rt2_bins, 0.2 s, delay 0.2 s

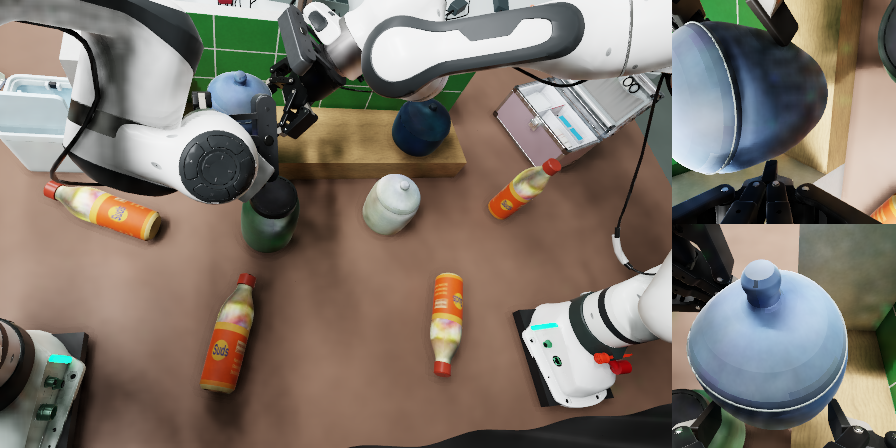R 393 145 235, -8 64 -77, 99 13 0, 90. L 345 247 249, 71 10 -70, -70 -8 -71, 0. Camera -121 199 815, 44 -25 -86, -10 -97 23

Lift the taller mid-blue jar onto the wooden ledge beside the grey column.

0 142 138 112 128 127 125 0 144 138 111 127 127 123 255
